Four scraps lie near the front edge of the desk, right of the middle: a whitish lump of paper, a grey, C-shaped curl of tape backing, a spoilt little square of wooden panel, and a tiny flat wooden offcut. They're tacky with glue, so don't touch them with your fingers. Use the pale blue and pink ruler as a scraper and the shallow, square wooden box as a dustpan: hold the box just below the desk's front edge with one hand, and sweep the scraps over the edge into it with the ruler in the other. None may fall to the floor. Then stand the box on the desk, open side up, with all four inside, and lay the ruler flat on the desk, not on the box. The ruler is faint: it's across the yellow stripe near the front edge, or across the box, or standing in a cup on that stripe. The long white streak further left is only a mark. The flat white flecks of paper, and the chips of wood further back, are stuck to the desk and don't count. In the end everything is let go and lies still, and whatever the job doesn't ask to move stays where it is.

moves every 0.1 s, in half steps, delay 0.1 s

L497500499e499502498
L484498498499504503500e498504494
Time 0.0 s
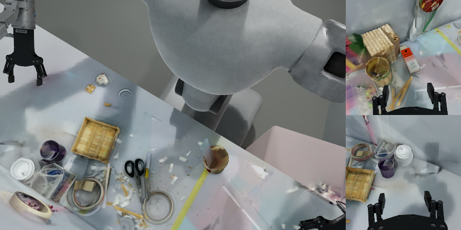C572 R399691332490556418401498511071e477666421 L581695227436558451440501580071e616669337

L465494494497508507500e497510488
L447490492495510511500e495514482
L431486490494514513500e491518475
L415480492494518516500e490522466
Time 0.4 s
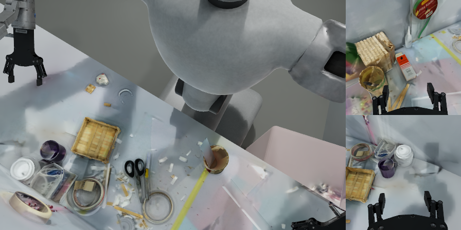C572 R399691332490556418401498511071e477666421 L571693226429553454445500584071e614671334

L401472492492522517500e488524460
L391466495492526520500e485526455
L380456500490528521500e483528449
L372448506488530522500e480528444
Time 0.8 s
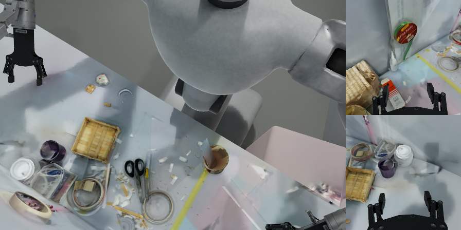C572 R399691332490556418401498511071e477666421 L549687226415540465461498592071e612676325

L366438515487534523500e478526438
L362432524484538523500e476524432
L363426536484540523500e473520427
L365420549484542523500e471516423
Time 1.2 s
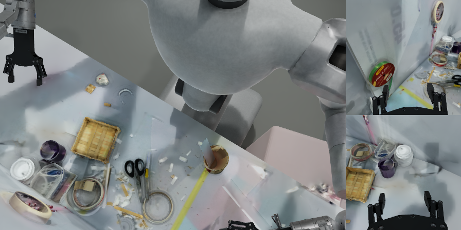C572 R399691332490556418401498511071e477666421 L521673231404522486486503599071e607681312

L371418562482544519500e467512418
L378418576481546518500e467506414
L387418590481548518500e467500411
L399424598478550514500e466492410
